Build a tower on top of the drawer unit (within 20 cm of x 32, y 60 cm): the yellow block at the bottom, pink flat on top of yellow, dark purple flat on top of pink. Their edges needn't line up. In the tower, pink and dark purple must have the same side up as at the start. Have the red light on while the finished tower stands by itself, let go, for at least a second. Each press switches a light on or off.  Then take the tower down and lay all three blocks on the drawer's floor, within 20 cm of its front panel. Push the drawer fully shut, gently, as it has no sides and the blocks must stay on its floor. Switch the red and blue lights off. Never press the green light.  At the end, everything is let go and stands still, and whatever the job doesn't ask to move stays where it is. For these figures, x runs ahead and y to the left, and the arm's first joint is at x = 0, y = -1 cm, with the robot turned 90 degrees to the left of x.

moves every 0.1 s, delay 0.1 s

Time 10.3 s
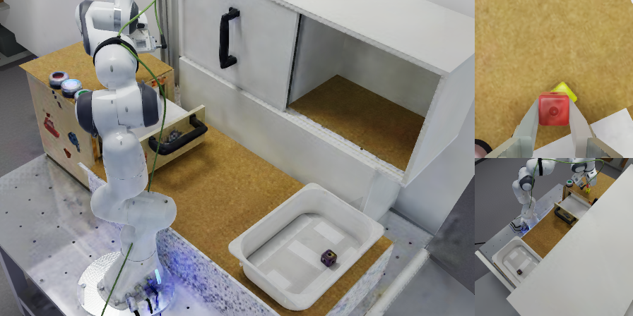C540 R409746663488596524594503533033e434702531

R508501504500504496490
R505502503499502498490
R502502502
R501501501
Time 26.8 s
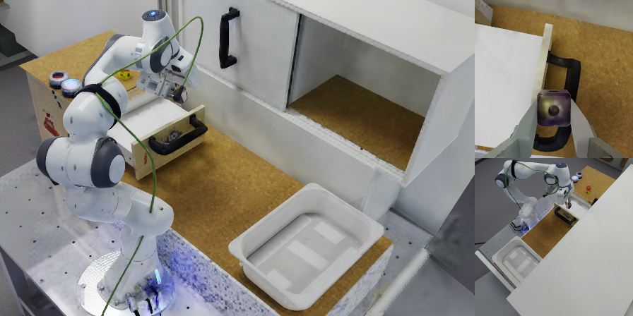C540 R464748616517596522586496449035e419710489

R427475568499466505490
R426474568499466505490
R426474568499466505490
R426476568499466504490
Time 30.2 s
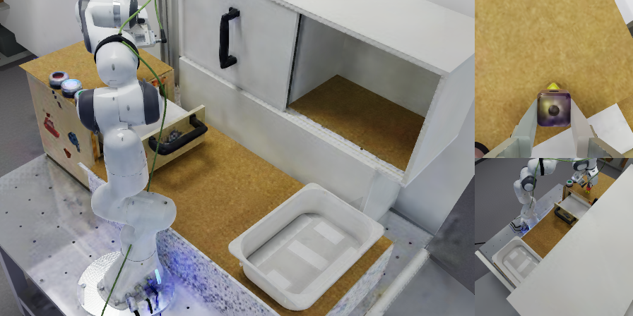C540 R412743665492597523595500530035e435702534

R500501496
R500501495
R500501495
R500500495
R500499497
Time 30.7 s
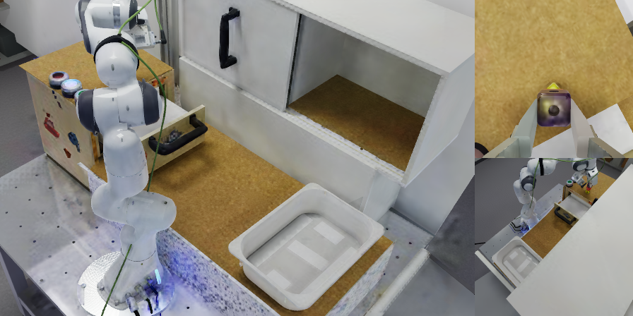C540 R412744665492597524595500530035e434702533

hold
hold
hold
hold
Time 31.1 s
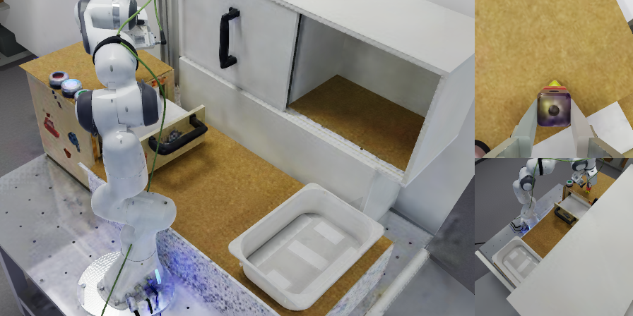C540 R412743664492597524595500530035e434702532

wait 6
R500500501500500500538
R500500501500500500538
R499500501500500500526
R499501501500499500506
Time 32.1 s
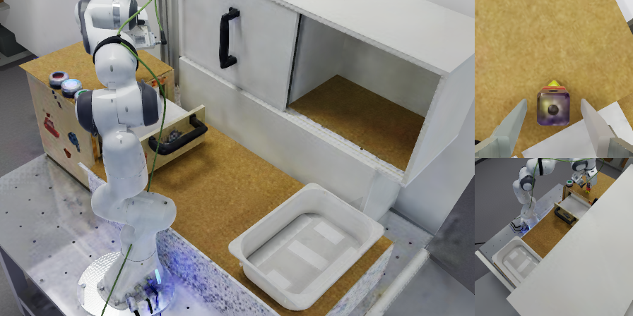C540 R412744664492597524596500530069e434702532

hold
hold
hold
R499483501
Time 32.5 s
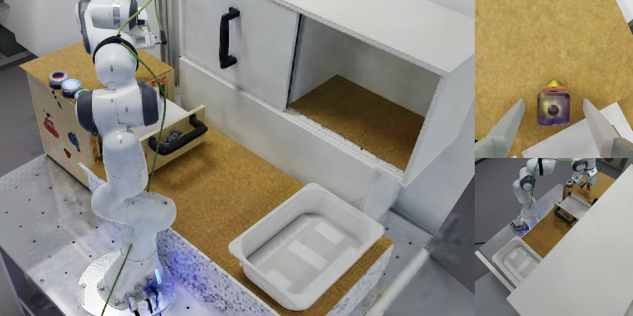C540 R412744664492597524595500530072e434702532

R499465501
R491439498
R483421494497500499500
R456439487496501498500
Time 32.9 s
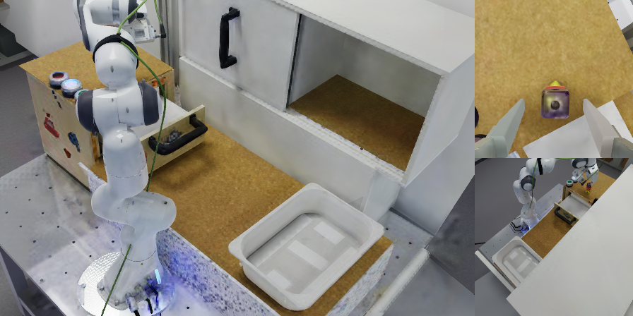C540 R410734664491596525595501532072e434702533

R434465483495503497500
R419500482495504496500
R413523480495504495500
R416534478495504495500
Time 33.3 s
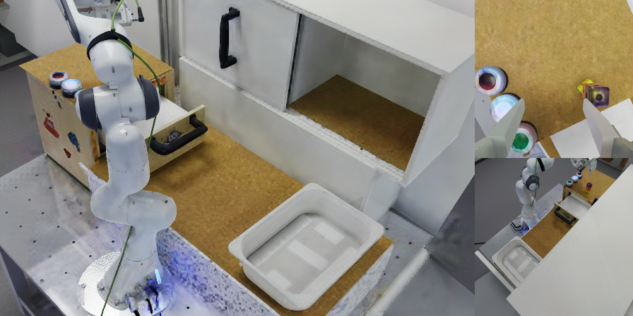C540 R390723658489597522594503533072e433703539

R421537478496504494500
R434540482498504494500
R443542486499504495500
R466542493500504495500
